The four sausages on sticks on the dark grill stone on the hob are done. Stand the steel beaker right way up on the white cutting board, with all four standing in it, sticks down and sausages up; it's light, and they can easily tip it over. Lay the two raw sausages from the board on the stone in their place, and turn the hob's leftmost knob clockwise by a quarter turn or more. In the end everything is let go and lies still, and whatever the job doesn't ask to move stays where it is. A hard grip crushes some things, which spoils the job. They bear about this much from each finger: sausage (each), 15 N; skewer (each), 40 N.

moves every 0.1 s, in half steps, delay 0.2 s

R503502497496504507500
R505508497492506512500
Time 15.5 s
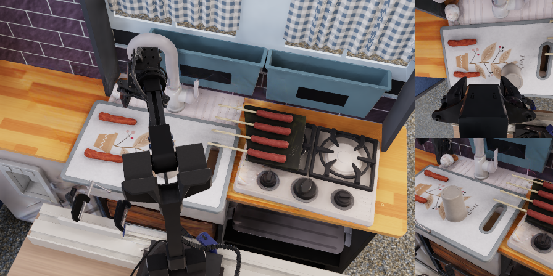C557 R471683382480597513404478519056

R509510497486514519500
R511512493482518526500
R513512491479520527500
R515514492477520526500
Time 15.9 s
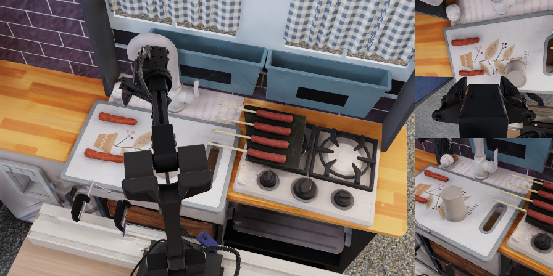C557 R471682381471595512409469527056

R514516494479520529500
R515516492479520529500
R513516491479520527500
R513514491479518527500
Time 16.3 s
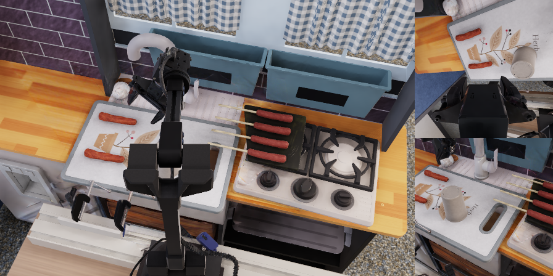C557 R472682380453588505422456545056

R513514491479518529500
R513514493479520529500
R515514492479520529500
R513514491480520530500
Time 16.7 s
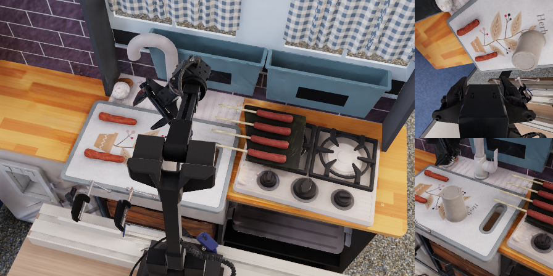C557 R473682379436577501439449561056

R513514493480520530500
R511514491479518529500
R513512491480520530500
R513512491480520531500
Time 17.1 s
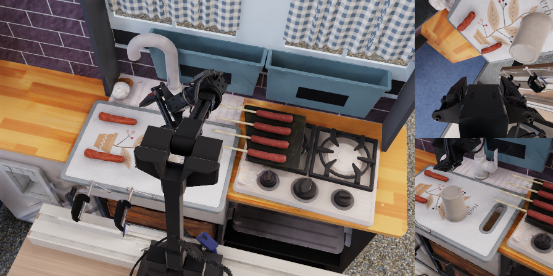C557 R474683378422562502460447575056

R513512493480520531500
R511512493480520530500
R511512491480520530500
R513512493480520530500
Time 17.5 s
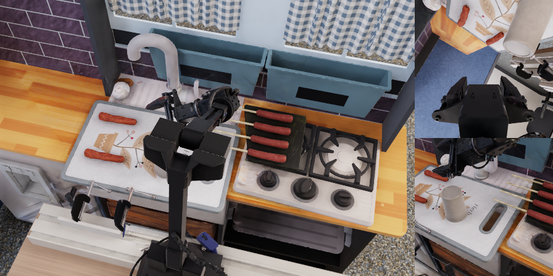C557 R476683377411544506482452586056

R513512493478520531500
R513512493478520531500
R511510493480522531500
R511510493480522530500
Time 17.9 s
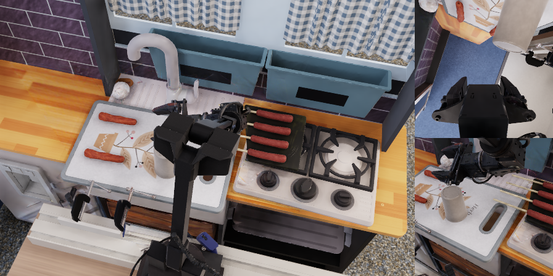C557 R478684377405526514503462592056

R513510493480520530500
R513510493480520531500
R513512493480522531500
R513512493480522531500
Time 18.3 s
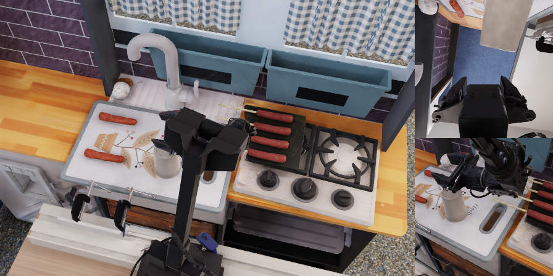C557 R480684376404509526523476594056

R511510493485516522500
R511510493489510515500
R508506496493506508500
R504504499496504505500
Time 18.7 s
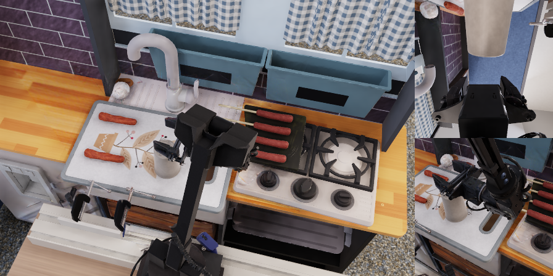C557 R482686376407497536536490593056

R503502499
R503504499
R503504499
R504502501
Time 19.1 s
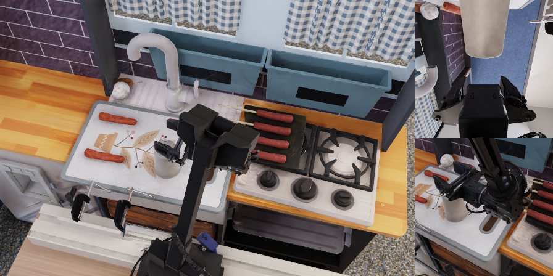C557 R482686375408495538538494592056

hold
hold
hold
hold
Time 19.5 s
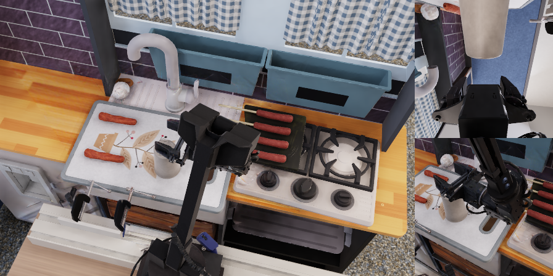C557 R483686375408494538539495592056

hold
R498518499503498499500
R496532501503496497500
R493554502504496495500
R492568504504494493500
R494566505502494494500
R497562503500496494500
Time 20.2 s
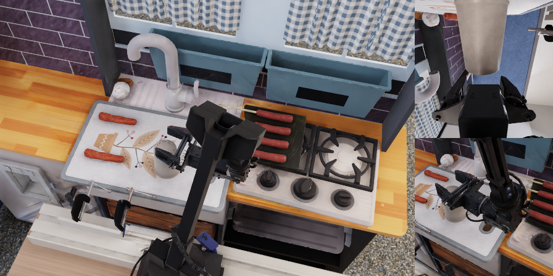C557 R483693375408492539540495592056

R496538501
R496526501
R497528503
R497522503501496496495
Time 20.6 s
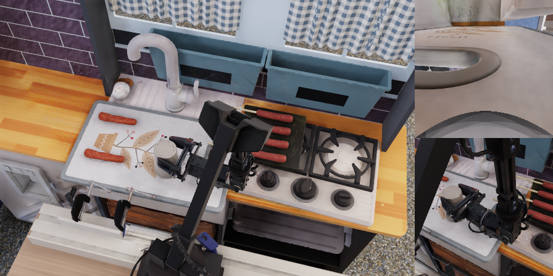C557 R483702375408493539540495592056

R495512503501496496495
R495506503502496494490
R497504501504496495490
R497506503504496495495
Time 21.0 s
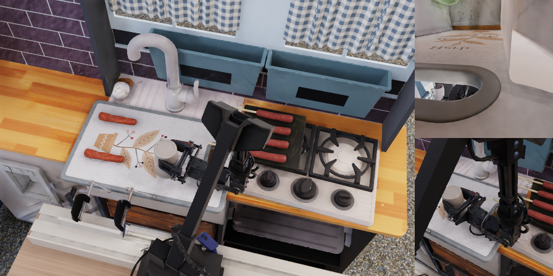C557 R483704375408492539540496592052

R495506503504496495495
R497488501501500498495
R496474499497500501505
R496466499
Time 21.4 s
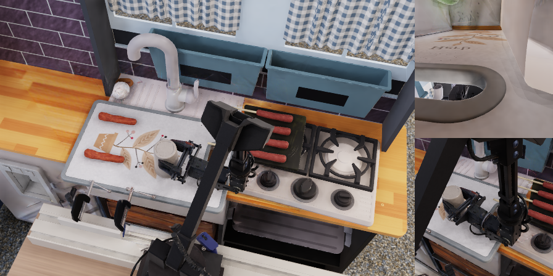C557 R483704375408493538539494592052

R497460497497500503500
R495472494520502496500
R497486495545504484500
R497494497570506476500
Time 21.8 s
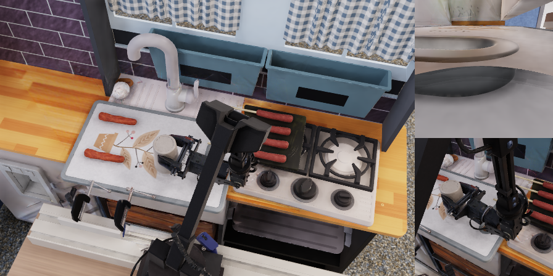C557 R483700376408494538538491592052

R497496497587508468500
R497496497592508468500
R497494497592506468500
R497496497590506467500
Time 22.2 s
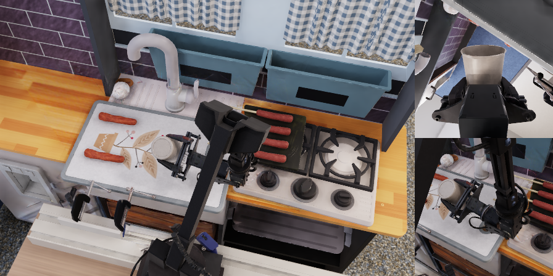C557 R481700373408492538533436569052

R499496497592508468500
R499494497594508466500
R499496497592508468500
R499494497592508468500
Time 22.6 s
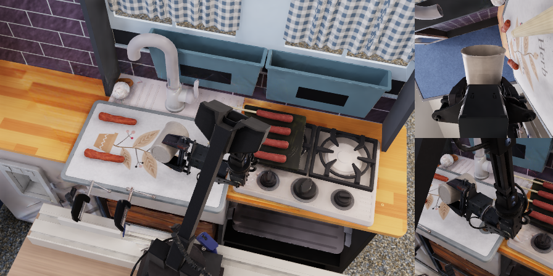C557 R481703372407491536512401506052

R499494497592508468500
R499494497592508468500
R499494497592508468500
R497494497592508468500
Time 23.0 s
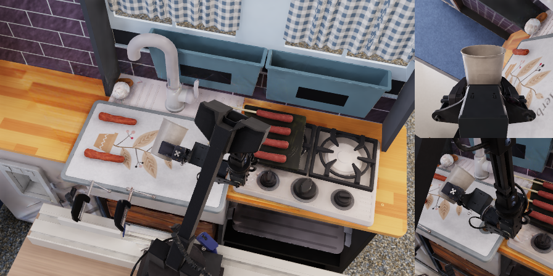C557 R481707373407490534485423439052

R497494497592508468500
R499494497573506474500
R499494497554504481500
R497494497528502492500
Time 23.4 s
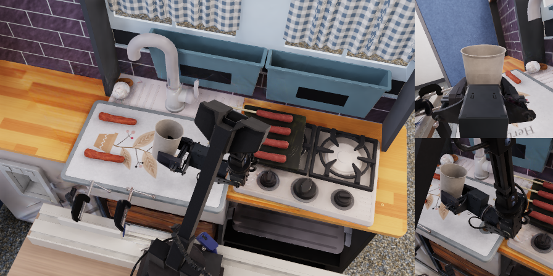C557 R482708375406492533469485406052

R497494497
R497496497
R497496497
R499494497
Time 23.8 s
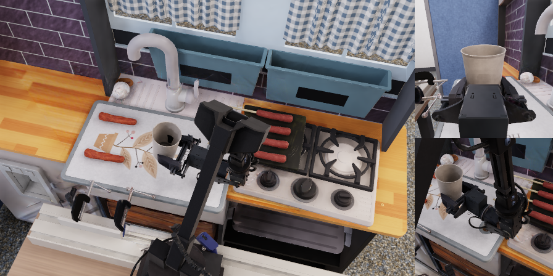C557 R482708376406492533467504406052

R499494497
R499496497
hold
hold
hold
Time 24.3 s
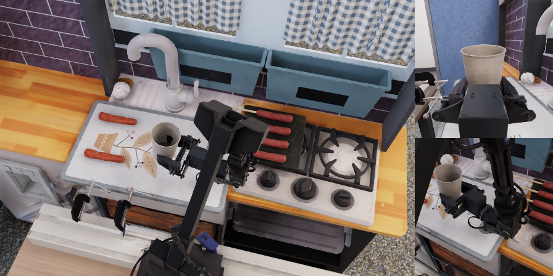C557 R482708376406492533467504406052

hold
hold
R503508499497502495500
R506514500495504488500
R513528498493506477500
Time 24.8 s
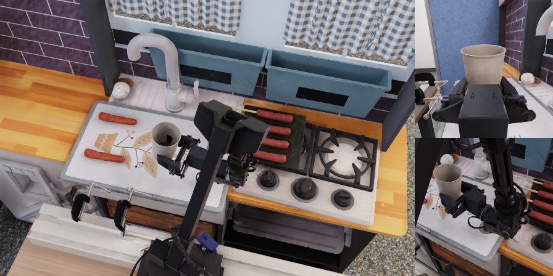C557 R482708376406492533467504406052

R518538497489508469500
R520540498489510469500
R519536500491510474500
R515530498493506481500
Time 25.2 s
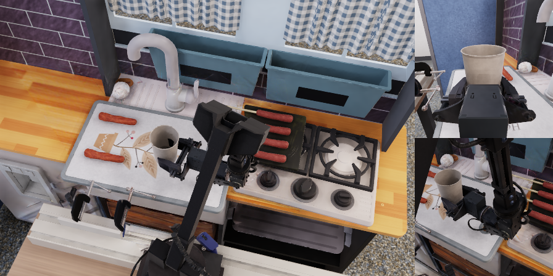C557 R483713376407507536464504407052

R514526502497504491500
R511524504498504493500
R511524504497504495500
R511522504499504496500
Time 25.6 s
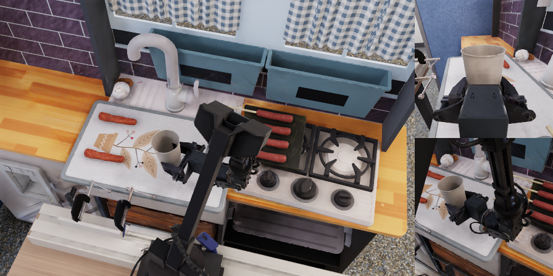C557 R485717376409517539462506408052

R511520505499504496500
R510518503
R510516503
R511514505499502496514
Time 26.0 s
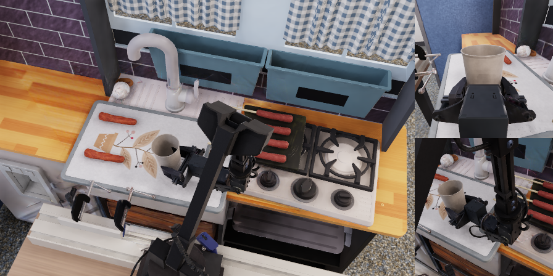C557 R485719375409517539462505408052

R511514505
R511512505
R511510505
R511508505
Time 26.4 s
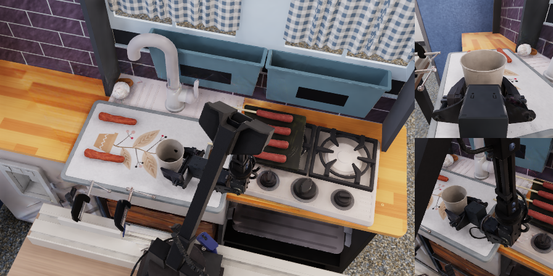C557 R485720375409517538462505408055

R510508503
R511508505
R511508505
R508506502
R504506501
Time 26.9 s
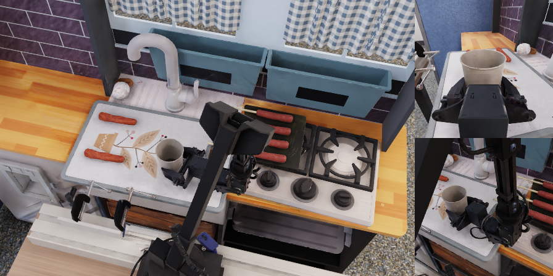C557 R486721375410518539461506408055

hold
hold
hold
hold
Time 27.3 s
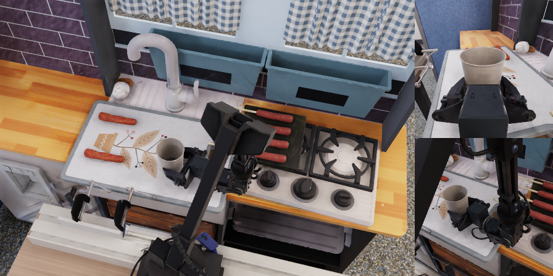C557 R486722375410519540461506408055

R515494492
R530490484
R549478484498502493500
R560468483495500488500
R563464486496500484500
R570452498495500475500
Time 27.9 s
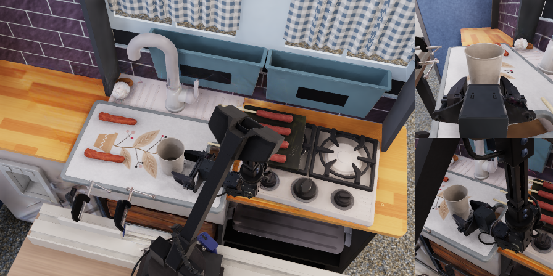C557 R491721373410521539461505408055

R577438507491498468500
R577448513493496462495
R572464516492496464495
R543480511494498479490
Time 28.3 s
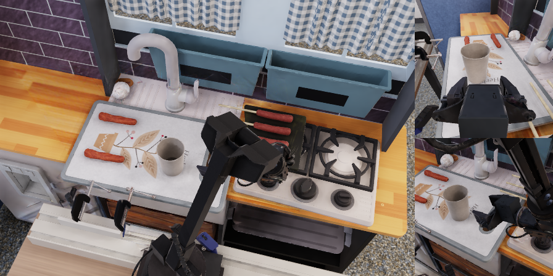C557 R508711372416541534465506407054

R539490510494498477490
R550498509487496469490
R555498513488496465490
R546502512488496465490
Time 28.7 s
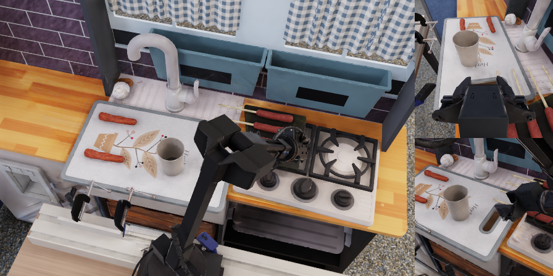C557 R519708374425559529469506405042

R537504509488496465492
R531504509488494465500
R524504510488492465500
R519502512488490465500
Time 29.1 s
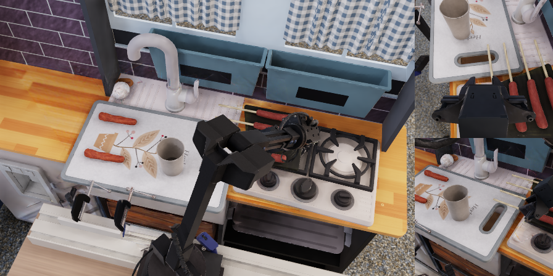C557 R532709374443579521471505404029

R515502511487492467500
R512502510487494467500
R502498507494494479500
R500498508493494481500
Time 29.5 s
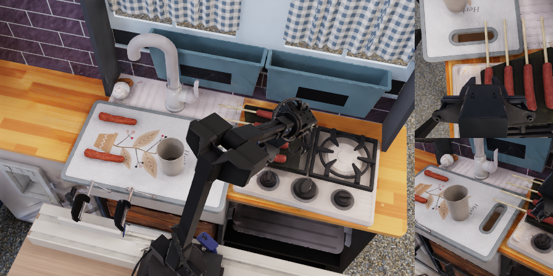C557 R538709375464593510475501403028

R507502504488494471500
R500498506492494479500
R495498509496494484500
R502500507493494481500
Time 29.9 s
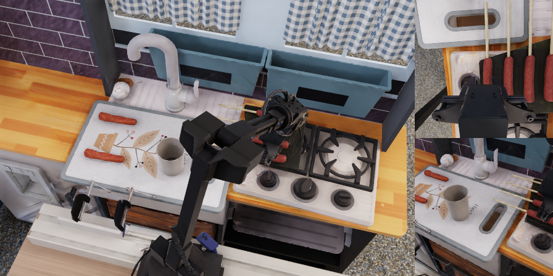C557 R541709375480598503478498402028

R501500504495496488500
R498502506
R498500506
R495500503
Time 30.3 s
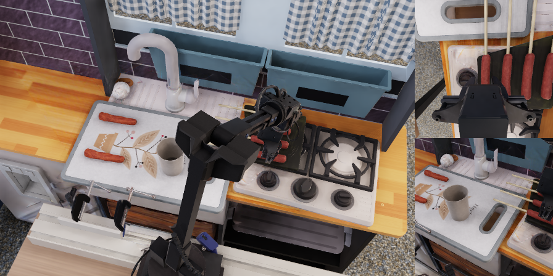C557 R543709376490599499480497402028

R495500503
R495500503
R495500503
R495498503
R495500503
R496500501
hold
